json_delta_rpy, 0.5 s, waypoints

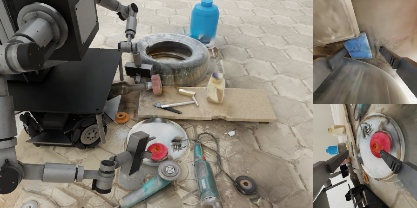R 347 -208 113, 40 75 -52, -25 -46 -85, 68. L 243 365 20, 8 21 -97, -98 20 -3, 68. Camera 418 -939 970, -5 76 -64, 100 7 0

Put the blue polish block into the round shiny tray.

{"right": {"position": {"x": 0.1, "y": 0.0, "z": 0.1}}, "left": {"position": {"x": 0.3, "y": -0.9, "z": -0.7}, "grip": 0.27}}
